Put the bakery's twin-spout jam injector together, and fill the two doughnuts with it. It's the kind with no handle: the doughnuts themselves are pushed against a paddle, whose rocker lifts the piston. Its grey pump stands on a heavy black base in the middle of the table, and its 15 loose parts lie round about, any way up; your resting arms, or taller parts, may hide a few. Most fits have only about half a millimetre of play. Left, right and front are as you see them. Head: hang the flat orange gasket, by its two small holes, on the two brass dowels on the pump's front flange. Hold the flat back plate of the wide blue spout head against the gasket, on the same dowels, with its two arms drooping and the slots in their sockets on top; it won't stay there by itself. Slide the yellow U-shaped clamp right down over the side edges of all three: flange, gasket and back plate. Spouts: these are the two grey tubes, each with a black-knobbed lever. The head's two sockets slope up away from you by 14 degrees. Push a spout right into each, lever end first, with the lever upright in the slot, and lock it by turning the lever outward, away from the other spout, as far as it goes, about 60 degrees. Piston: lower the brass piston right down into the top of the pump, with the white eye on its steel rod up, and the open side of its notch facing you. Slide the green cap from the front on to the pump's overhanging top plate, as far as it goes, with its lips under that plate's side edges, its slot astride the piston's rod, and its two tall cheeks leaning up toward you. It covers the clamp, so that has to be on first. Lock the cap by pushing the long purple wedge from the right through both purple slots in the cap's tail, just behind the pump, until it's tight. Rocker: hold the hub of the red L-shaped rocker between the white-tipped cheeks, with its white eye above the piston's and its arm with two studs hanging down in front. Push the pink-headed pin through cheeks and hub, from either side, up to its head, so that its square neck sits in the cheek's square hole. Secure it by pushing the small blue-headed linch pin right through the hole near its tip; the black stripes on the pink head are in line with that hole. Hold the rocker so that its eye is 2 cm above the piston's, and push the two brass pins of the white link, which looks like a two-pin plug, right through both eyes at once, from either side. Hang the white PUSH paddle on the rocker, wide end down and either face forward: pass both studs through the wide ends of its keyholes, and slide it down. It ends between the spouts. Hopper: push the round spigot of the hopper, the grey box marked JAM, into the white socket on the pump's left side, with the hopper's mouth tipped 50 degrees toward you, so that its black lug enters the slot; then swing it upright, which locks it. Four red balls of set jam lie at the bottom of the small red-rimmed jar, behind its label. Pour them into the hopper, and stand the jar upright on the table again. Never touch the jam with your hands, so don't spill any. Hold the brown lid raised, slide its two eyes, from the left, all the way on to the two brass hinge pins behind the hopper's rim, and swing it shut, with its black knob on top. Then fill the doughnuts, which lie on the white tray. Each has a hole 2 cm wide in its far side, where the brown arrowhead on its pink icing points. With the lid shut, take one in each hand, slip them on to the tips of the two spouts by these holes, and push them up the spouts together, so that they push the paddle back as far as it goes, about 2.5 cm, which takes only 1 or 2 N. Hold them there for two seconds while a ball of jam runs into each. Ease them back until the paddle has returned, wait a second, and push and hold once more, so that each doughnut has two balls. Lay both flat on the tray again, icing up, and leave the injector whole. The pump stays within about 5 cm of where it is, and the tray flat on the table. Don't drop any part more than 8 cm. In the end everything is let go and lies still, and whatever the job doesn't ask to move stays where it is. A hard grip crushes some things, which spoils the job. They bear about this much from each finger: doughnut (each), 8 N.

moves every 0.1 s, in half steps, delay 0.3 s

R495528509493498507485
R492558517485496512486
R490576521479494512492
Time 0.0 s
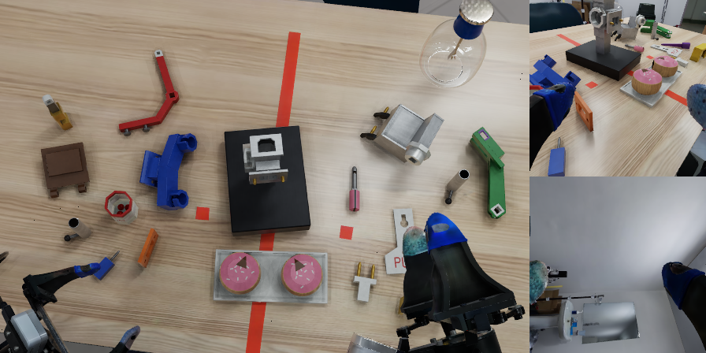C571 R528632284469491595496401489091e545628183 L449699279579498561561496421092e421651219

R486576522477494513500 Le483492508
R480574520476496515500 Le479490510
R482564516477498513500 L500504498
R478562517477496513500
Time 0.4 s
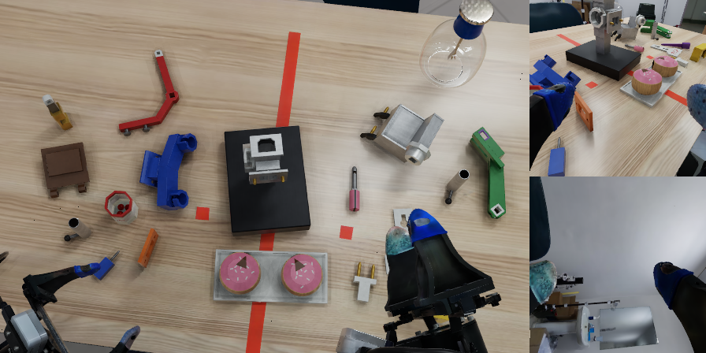C571 R525641287466497594504400498077e547632187 L449699280579497561561496421092e421651219

R472566517474496515500
R478554515477498511500 Le481490510
R475552513477498511500 Le477488513
R468560516475498513500
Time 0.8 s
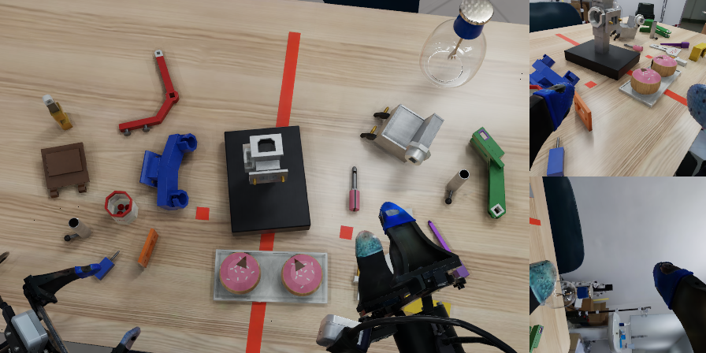C571 R520652290461508592514402514077e548638191 L449699279580498560560496420092e418650220

R473552511479498510500
R471550511477498511500
R465558512473498513500
R469548510477498511500
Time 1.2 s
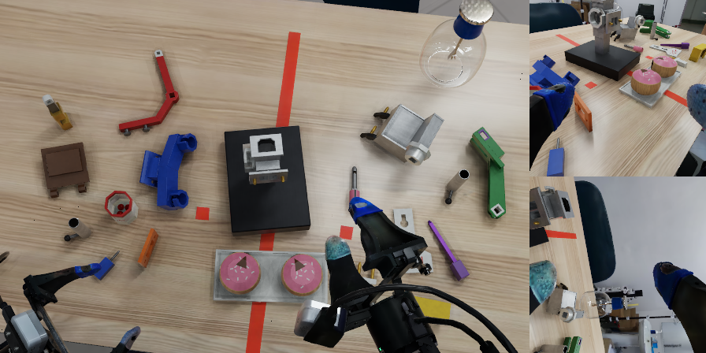C571 R513662293457519588520407530077e547644196 L449699279580498560560496420092e416649222

R469550508477498509500 Le483490510
R461556511473498511500 Le483490512
R467548508477498509500
R465546508477498509500
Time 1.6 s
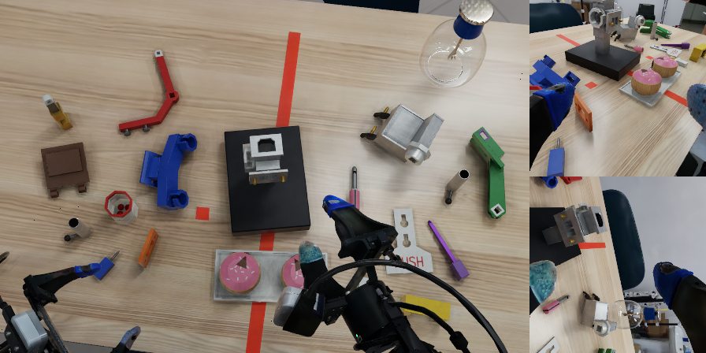C571 R507671295453529583526414545077e545649200 L449699279579497561561496421092e416648222

R457552507471498511500
R462544506477498509500
R462542504477498507500
R454552503471496509500
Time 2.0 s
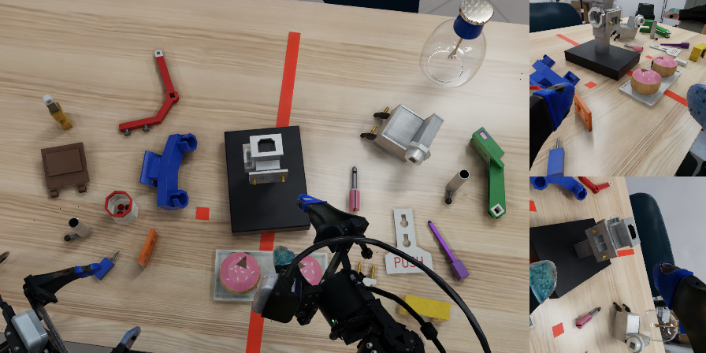C571 R499680297448539576531425559077e540654205 L449699279580498560560496420092e414648223

R458540503477496509500 Le489494509
R460542503474498505500 Le489494509
R450548502469496508500
R460536501477496507500e498512538
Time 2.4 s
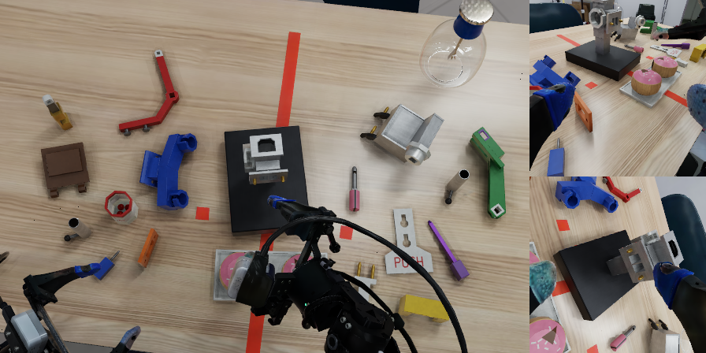C571 R491688298443548567533439571077e535658211 L449699279579497561561496421092e414647223

R462536498476496505500e505510540
R453546495470494503500
R463538496476496503500
R457532495475496507500
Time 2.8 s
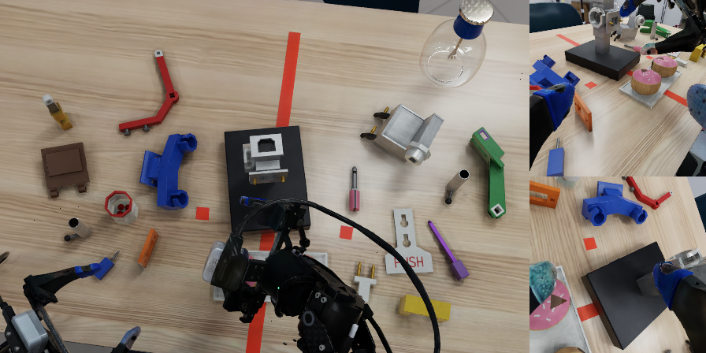C571 R482694299439555557535454582077e530661217 L449699279580498560560496420092e413647224

R449540492467496508500e483506548
R461526496478498505500e501504542
R465528496480494500500
R450534490468494506500 Le491494507
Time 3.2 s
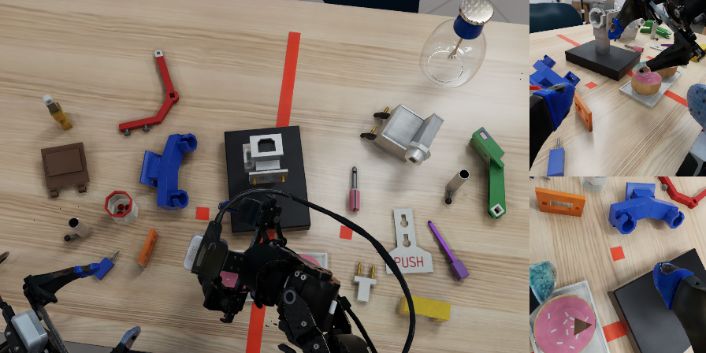C571 R473701299434561544534472590077e527662224 L449699279580498561560496420092e413647225

R440536489462494506500 Le491494509
R440532489464494506500e468494558
R461532496478498501500e490494550 L495472513504506500500
R480532502493498495500 L493444523508512499500
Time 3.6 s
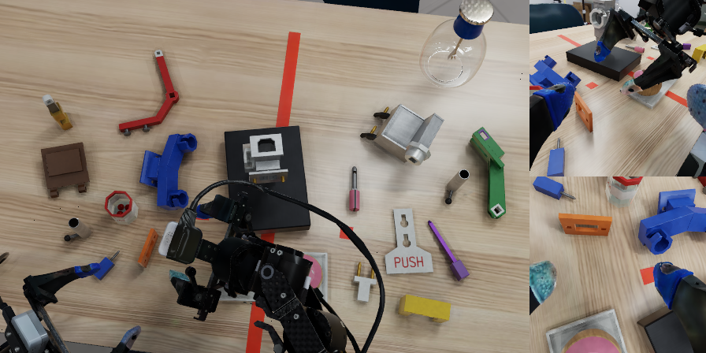C571 R464707298430565530531490595077e523662232 L449699279579498561561496421092e412646225

R486524502 L489440525510510499500
R490514499 L491442523508510499500
R494506501e512498519 L494446519504512500500
R496504500e518498520 L494446521504512500500
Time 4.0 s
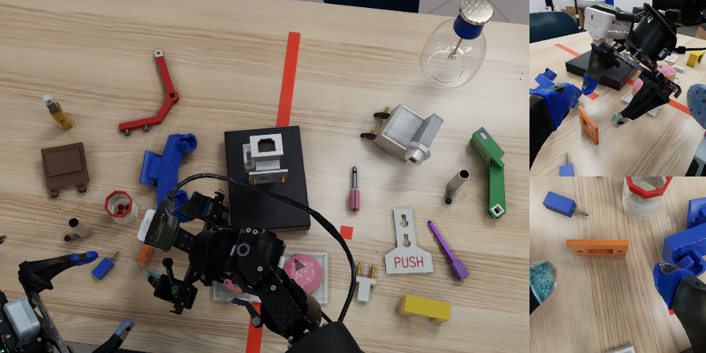C571 R456712298429567521530503595077e520661241 L448692283582495557557499418092e409643227

R502506500 L495468513502506500500
R510512501 L499476508500504500500
R504508500 L499476508500504498500e480472522
R504506500e518496518 L499472510502504498500e479470525
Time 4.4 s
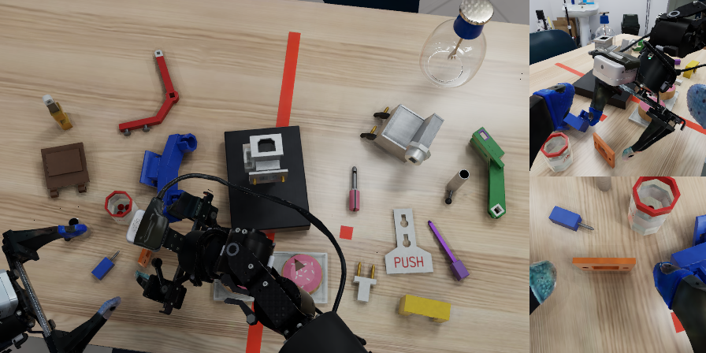C571 R453712298427566520529503596077e520661244 L447682288586493550551502414092e404637229

R502504500e520496520 L501478506500506500500
R506506501 L501478508
R502504500 L501484506500502498500
L500486504500502498500
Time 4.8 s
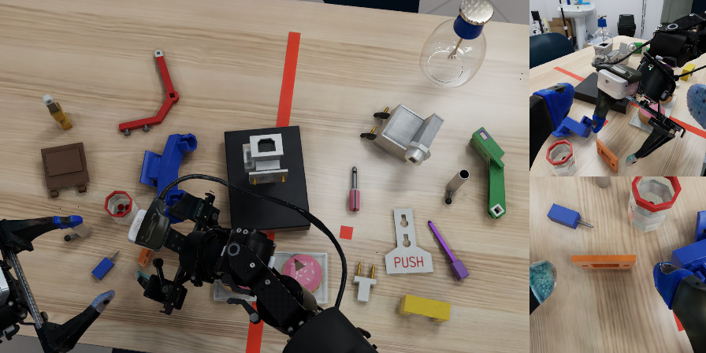C571 R453712298428566520530504595077e522660245 L447678289587493548548502412092e401633232

Re518494520 L500486504
Re521494524 L501484506500502498500
R504502502 L500490504e490482517
L500496502e492486515
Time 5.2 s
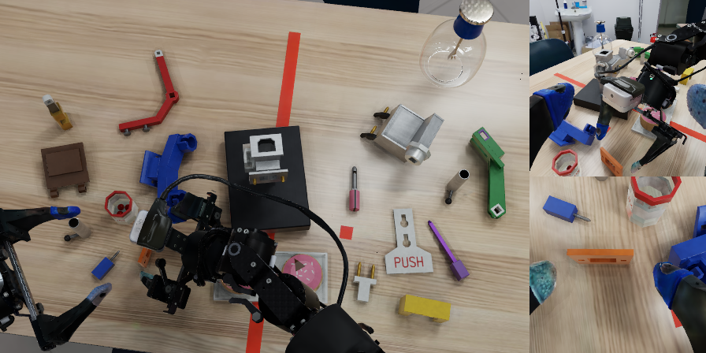C571 R454713298428567520530503595077e523660246 L447675291588492546547503412092e400631233

hold
L500496500
hold
hold
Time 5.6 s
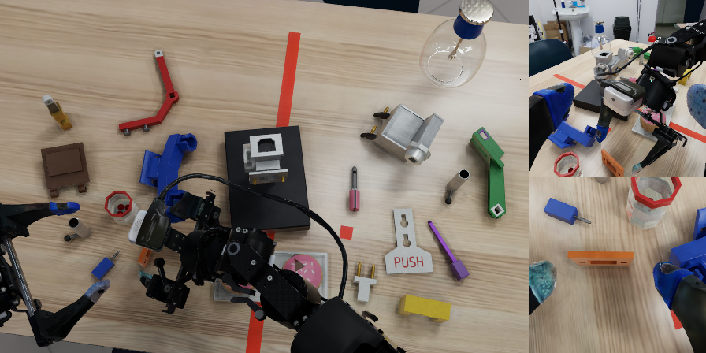C571 R454713298428567520529503596077e525660248 L447674291589493545545503411092e399629235

hold
hold
hold
hold
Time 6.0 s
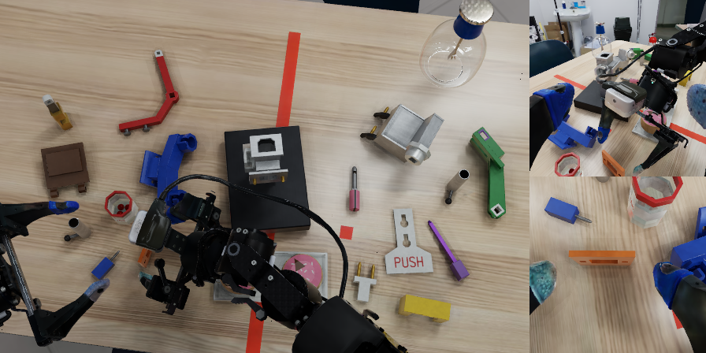C571 R454713298428567520529503596077e525659249 L447673291589493545546503411092e398629235

R498506500
R496514498
R496518496
R492514497
R492506499e498494516
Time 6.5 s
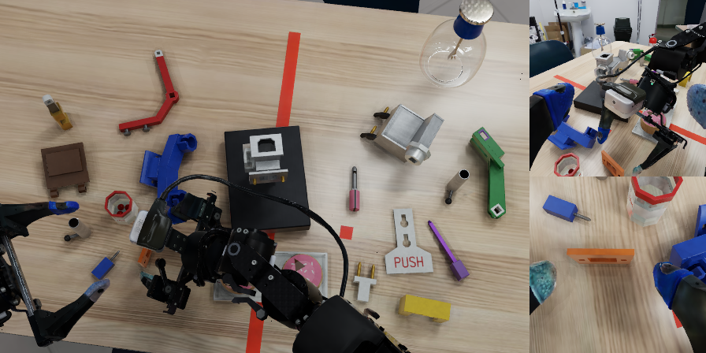C571 R455714298429567520530503595077e525659249 L447673291589493546546503411092e398629235

R494504501e502494516
R496500500500498500460
R500502500498500498460
R498500498500498500474
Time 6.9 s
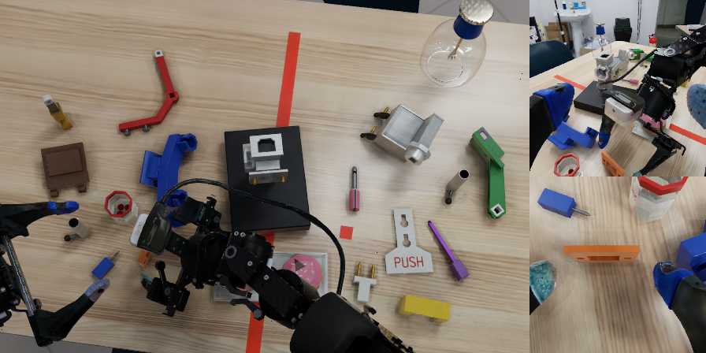C571 R453716298429567520530503595077e524659251 L447673291589492546546503411092e398629235

R498500498500498500487
R498500498500500500487
R500500498500500500487
R500484498
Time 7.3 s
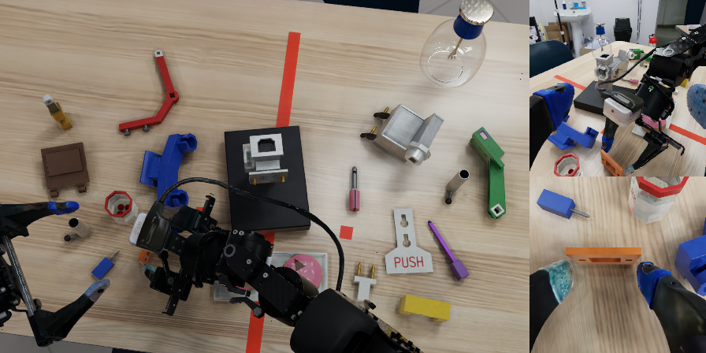C571 R454717298429568520530503595050e525658251 L447673291589492546546503411092e398629235

R500464498
R498452498
R498450498498500504490
R496468498
R496486500
hold
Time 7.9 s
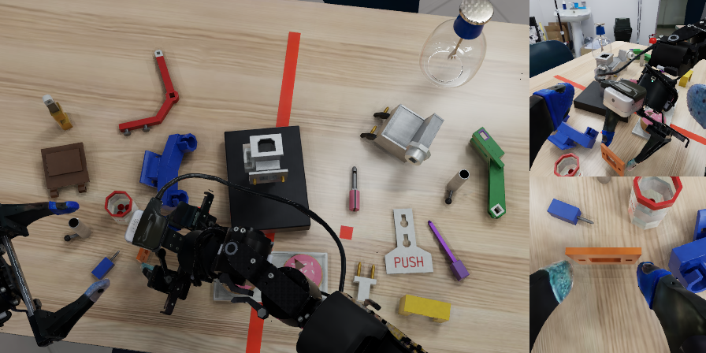C571 R454711298430568519529503596050e527659250 L447673291589492546546502411092e398629235

hold
R519496508500518500490
R536492516500534500490
R544488517500540500490
R542482517500540502490
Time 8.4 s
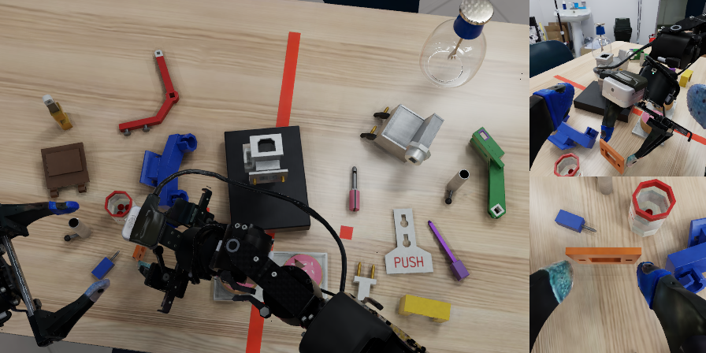C571 R454708298429568521531504595050e528659249 L447673291589492546546502411092e398629235

R544480515500542502490
R548482515500542500490
R550480514502540500490
R552478514502540500490
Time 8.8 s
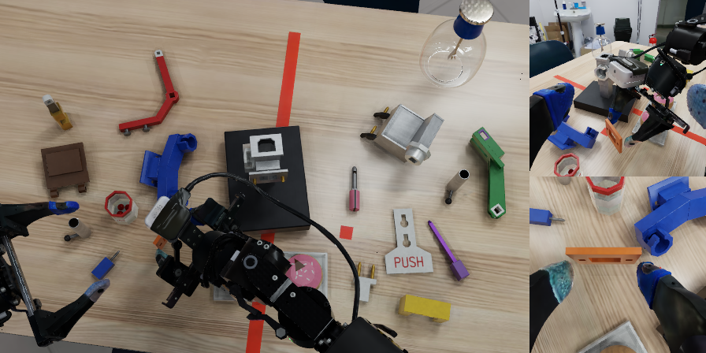C571 R463706302438568539556504583050e532661242 L447673291589492546546502411092e398629235

R552478512502540500490
R552478512502540502490
R556478512502540502490e510500479
R558478511500540500490e510498483
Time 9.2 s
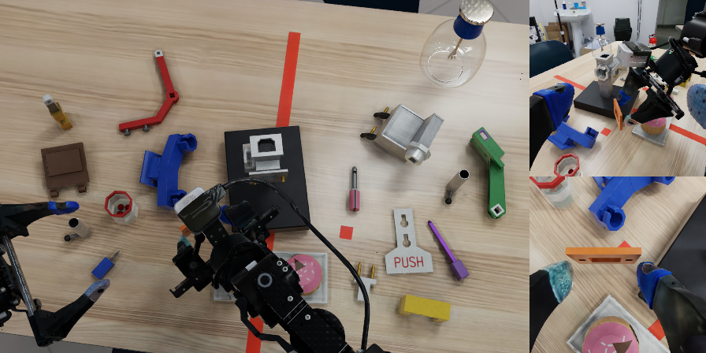C571 R474703304452569555577503563050e534662235 L447673291589492546546502411092e398629235

R558476511500540500490
R552476512502538502490
R535486508502524502490
R529488505502520500490
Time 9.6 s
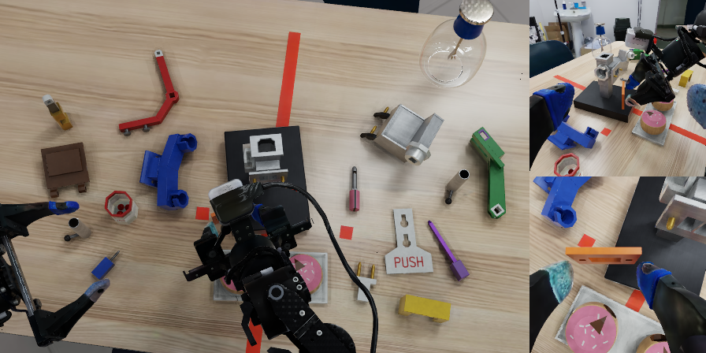C571 R486700306470569566592503539050e535662231 L447673291589492546546502411092e398629235

R531488505502522500490
R529486507500520502490
R523488505500516502490e482502484
R517490506502512500490e478502482
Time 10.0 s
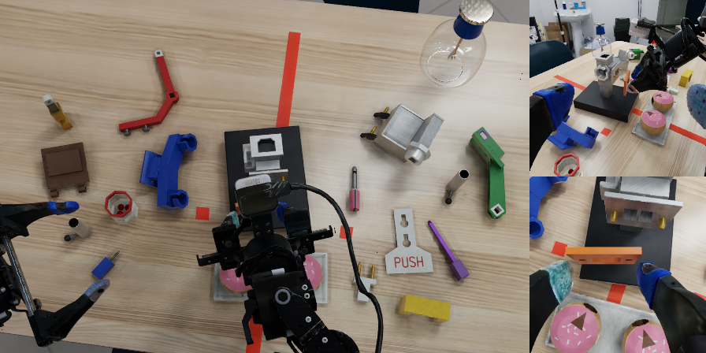C571 R494697308483568571598503521050e535662228 L447673291589492546546502411092e398629235

R505496506500506502490
R501496512
R500498516
R500498514
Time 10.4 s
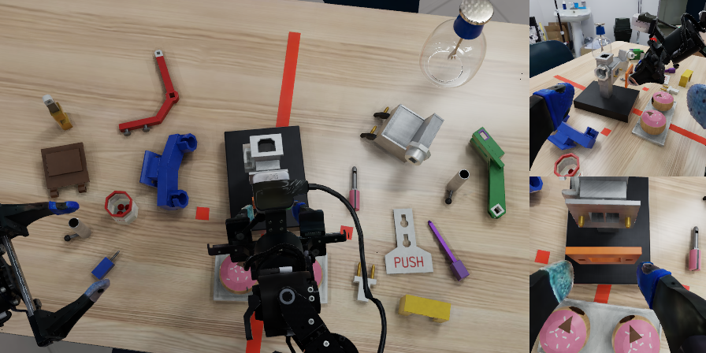C571 R499696308490568573599502511050e532662226 L447673291589492546546502411092e398629235

R499500508
R499500506
R499500506
R499500506
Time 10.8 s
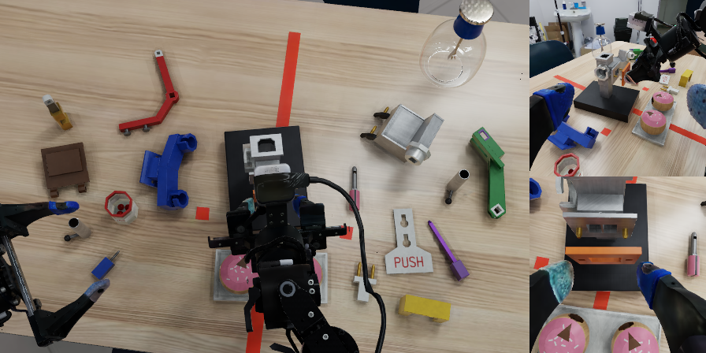C571 R499695311490567573599502511050e532662227 L447673291589492546546502411092e398629235

hold
hold
hold
hold
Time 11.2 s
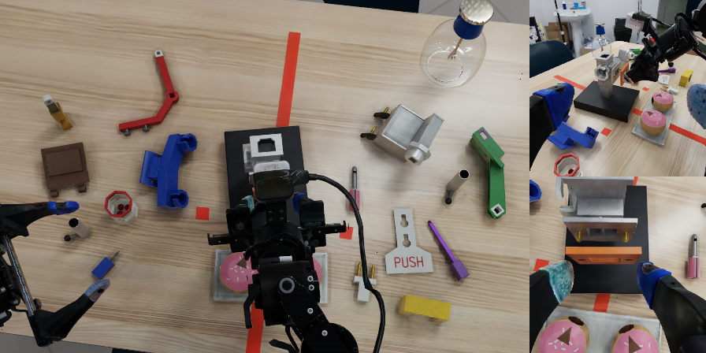C571 R499695311490568573599502511050e531662228 L447673291589492546546502411092e398629235

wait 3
R500500502500502500490
R498498504
R499498506500502502490
R499498506
R501500506
R500498504
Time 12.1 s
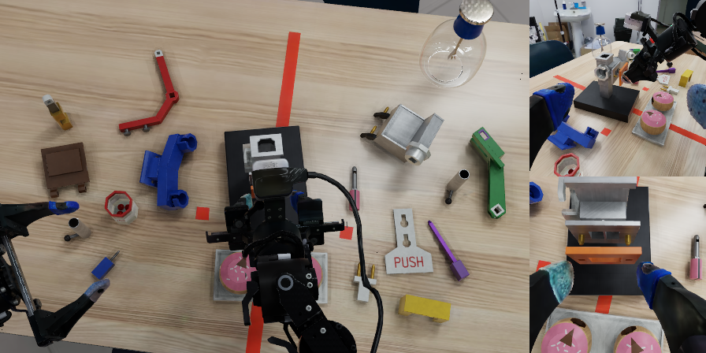C571 R499695312490568573599503510050e531662229 L447673291589492546546502411092e398629235

R500500502
hold
hold
hold
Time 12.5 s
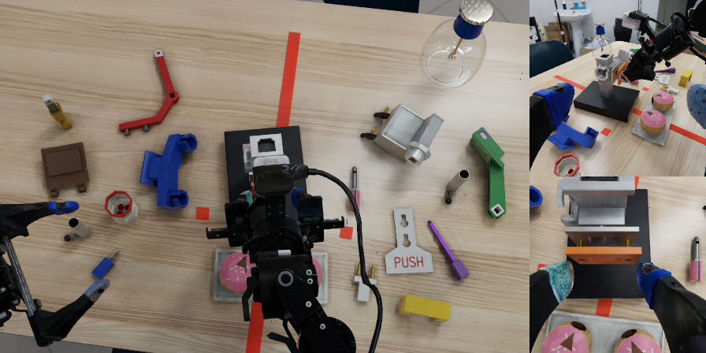C571 R499695313490568573599504510050e530662229 L447673291589492546546502411092e398629235

hold
R498498502
R496498504502500500490
R497498506
R501500506
R501498508
R499500508
R498500504
hold
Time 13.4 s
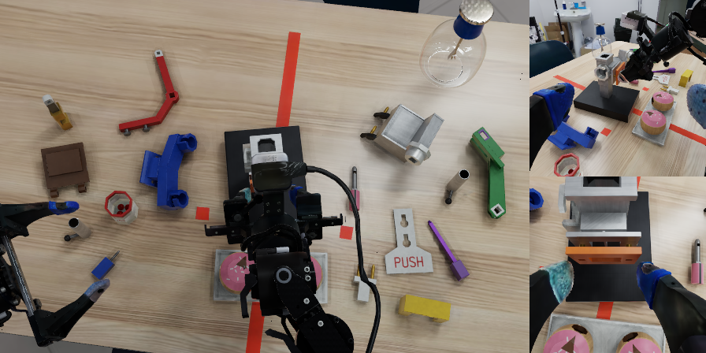C571 R498695314490567573599504510050e530662230 L447673291589492546546502411092e398629235

hold
hold
R499500506
R499500512
